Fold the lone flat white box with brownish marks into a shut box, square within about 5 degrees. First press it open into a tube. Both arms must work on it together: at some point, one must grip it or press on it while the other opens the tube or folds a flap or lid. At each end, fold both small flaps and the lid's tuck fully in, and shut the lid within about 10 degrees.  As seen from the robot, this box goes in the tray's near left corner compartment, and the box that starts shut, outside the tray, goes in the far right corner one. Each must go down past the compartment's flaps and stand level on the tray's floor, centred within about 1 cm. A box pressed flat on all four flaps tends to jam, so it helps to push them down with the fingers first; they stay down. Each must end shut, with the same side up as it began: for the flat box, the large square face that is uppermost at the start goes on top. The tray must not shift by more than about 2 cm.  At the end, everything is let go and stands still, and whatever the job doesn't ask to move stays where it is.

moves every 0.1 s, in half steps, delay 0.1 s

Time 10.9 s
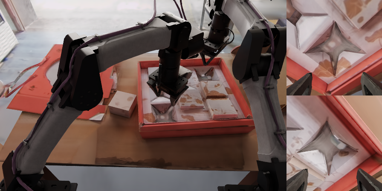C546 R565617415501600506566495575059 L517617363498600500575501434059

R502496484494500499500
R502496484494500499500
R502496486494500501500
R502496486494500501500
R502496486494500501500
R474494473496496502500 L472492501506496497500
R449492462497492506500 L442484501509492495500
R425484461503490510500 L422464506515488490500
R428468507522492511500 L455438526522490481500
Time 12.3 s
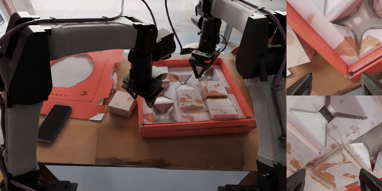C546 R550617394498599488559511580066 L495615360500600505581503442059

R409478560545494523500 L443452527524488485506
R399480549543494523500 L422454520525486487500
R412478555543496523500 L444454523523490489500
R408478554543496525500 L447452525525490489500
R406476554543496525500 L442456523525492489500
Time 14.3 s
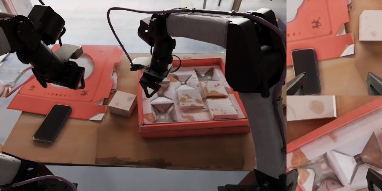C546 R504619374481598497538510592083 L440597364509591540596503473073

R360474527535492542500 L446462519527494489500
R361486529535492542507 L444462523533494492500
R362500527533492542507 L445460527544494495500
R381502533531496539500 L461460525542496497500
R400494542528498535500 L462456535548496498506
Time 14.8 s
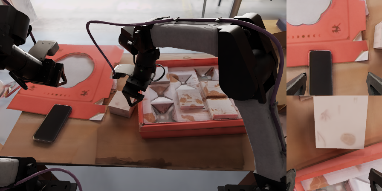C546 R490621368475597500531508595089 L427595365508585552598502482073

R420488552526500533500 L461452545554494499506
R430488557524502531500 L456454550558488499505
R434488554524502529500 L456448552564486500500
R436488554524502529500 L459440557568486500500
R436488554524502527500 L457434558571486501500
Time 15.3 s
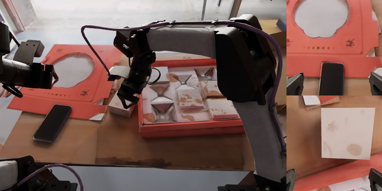C546 R487621368472596502531507595089 L419595369502570572600505492079

R440490550522500528500 L455428560571484501505
R445490547521500524500 L453422558573484501505
R451486542519500522500 L453418556575482501505
R458482537519500520500 L452416554575482501500
R464482533516500518500 L456410550573482503500
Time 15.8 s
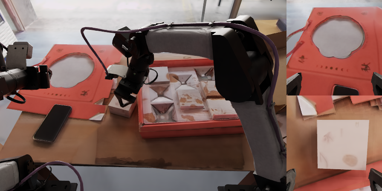C546 R483621371467594505531505595089 L410595376493547588600505505086

R469484528514500514500 L457408546569484504500
R476486521511500511500 L460412539563486504500
R484490514507500507500 L469418526551488504500
R489494509505500505500 L472420520547490504500
R495496505 L474424515543490505500
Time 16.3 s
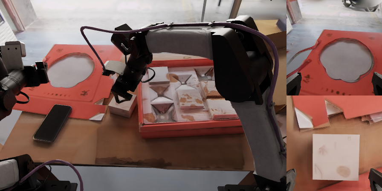C546 R480620374462592510531502595089 L406590382488525596599502512086

L472436516541488503500
L473442513537488504500
L473440511539488503500
L475438509537488504500
L478440505533490504500
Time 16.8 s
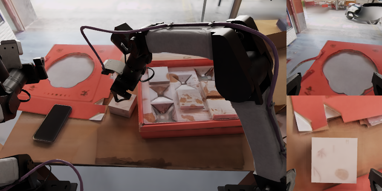C546 R479620375461591511531502595089 L403589385483514598599500517086

L482442500527492505500
L486446498523494505500
L488454497519494504500
L490458497516496502500
L490460497516496502500
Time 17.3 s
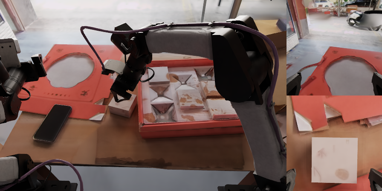C546 R479620375461591511531502595089 L401586385482509598598500518086

L492464497514496502500
L496470497510498503500
L498480498506498501500
L500488498
L498496500
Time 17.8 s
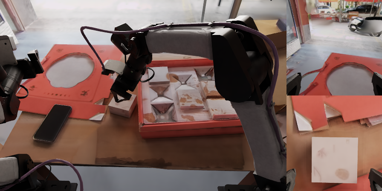C546 R479620375461591511531502595089 L400582385480503598598500520086

hold
hold
R500510498490498503500
R498522498481498506500
R498534500471498510500
R497542504467498510500
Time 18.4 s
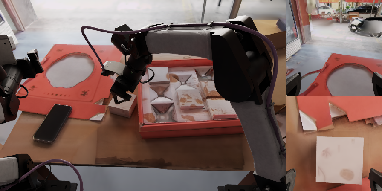C546 R479622372459591504529509595089 L400582385480503598598500520086

R499540510475500509500
R497532506487500508500
R495522505495498505500
R492522503
R494522503
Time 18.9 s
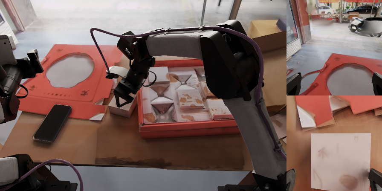C546 R480628374457590495530520593089 L400582385480503598598500520086

R494524503
R494520499
R493520493
R493522493504500500500
R495522491510498497500
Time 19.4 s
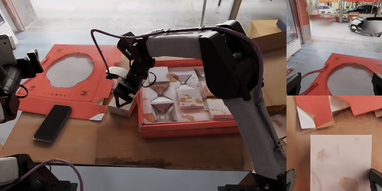C546 R479628374456590495530520593089 L400582385480503598598500520086

R495524491513498494500
R495526493515498492500
R498526498517500492500
R500526500517502492500
R502526500515502492500
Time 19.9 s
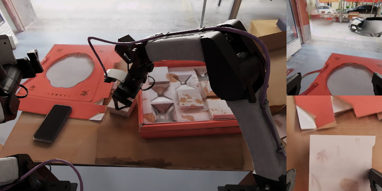C546 R478629372457590503529511595089 L400582385480503598598500520086

R502526500515502490500
R502524502513500490500
R504524503511500493500
R504522503507500493500
R504520503505500495500
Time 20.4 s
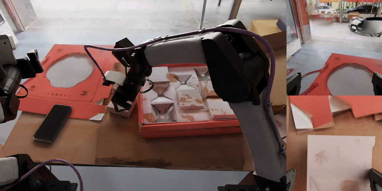C546 R478630372459591509530504595089 L400582385480503598598500520086

R504520503503500496500
R506520503
R506520503
R506518501
R506518499
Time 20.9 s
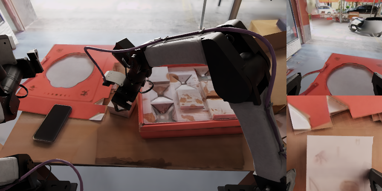C546 R478630373459591512530502595089 L400582385480503598598500520086

R506518497
R505518495
R505516493
R505516493496498497500
R505516491496498497500
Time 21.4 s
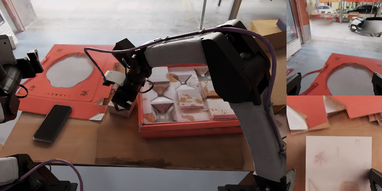C546 R478630374460591513530500595089 L400582385480503598598500520086

R505516491496498497500
R505516491496498497500
R505516491496498497500
R505500491496498497500
R503484492496498497500
R504480498484498500500
R502474504474498503500
R501472512467500508500
R504470516463500513500
R505474511473500509500
R504478501483498506500
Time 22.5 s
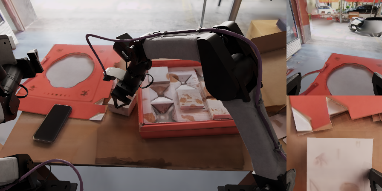C546 R478629376457590498531516594089 L400582385480503598598500520086

R501482494492498503500
R499482492494498503500
R500482496
R500482496
R498484500
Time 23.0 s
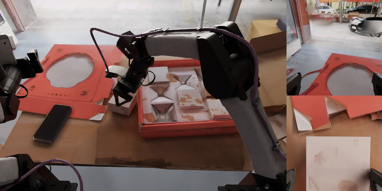C546 R479628375457590494530521593089 L400582385480503598598500520086

R495486507
R493488509505500505500
R493490511505500505500
R495492509504500503500
R495492509504500503500
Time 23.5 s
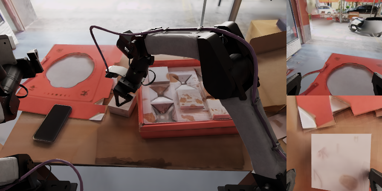C546 R479627374457590492530522593089 L400582385480503598598500520086

R497492508
R497494508
R499494506
R498494502
R500496502
R500496500
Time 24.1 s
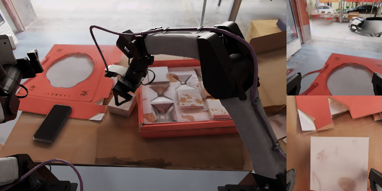C546 R479627375456590493529521593089 L400582385480503598598500520086

R500496500
R500496500
R500496502
hold
R500496500
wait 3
R499496508504502501500
R498494516508502503500
R498502516508502503500
R499512512506502501500
R503520506
R506530499
R508528497
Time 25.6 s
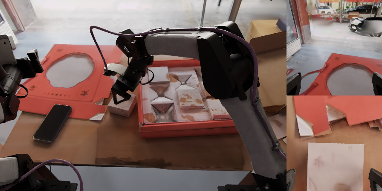C546 R477628377454588496529519594089 L400582385480503598598500520086

R506522497
R503516494
R505516489
R507518489505502495500
R505512491511502495500
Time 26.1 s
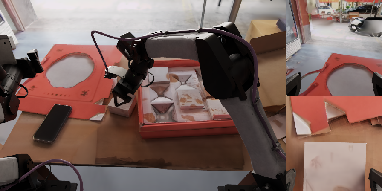C546 R478631376454589496529519594089 L400582385480503598598500520086

R501506494517502494500
R499502494519502494500
R498504496519502494500
R500504498519504494500
R500504502519504494500
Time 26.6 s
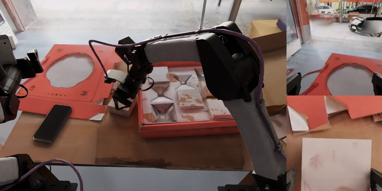C546 R478632375457590504529510595089 L400582385480503598598500520086

R502502502517504494500
R500500502516504496500
R502500502514502496500
R502500502512502497500
R502498502508502497500
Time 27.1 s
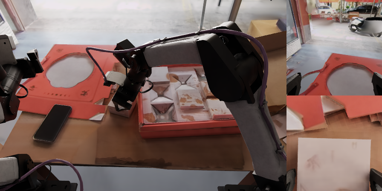C546 R478633376459591511529502596089 L400582385480503598598500520086

R502498498506502497500
R501498496
R501498496
R499498494
R499498494
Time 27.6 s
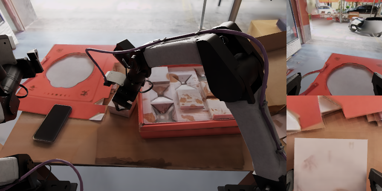C546 R478633376460591513530500595089 L400582385480503598598500520086

hold
hold
hold
hold
hold
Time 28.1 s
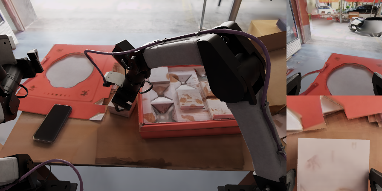C546 R478633375460591514530499595089 L400582385480503598598500520086

hold
R502500502500500500495
R502500502500500500495
R502500500500500500490
R500500502500500500490
R500500502500500500490
R500500502500500500490
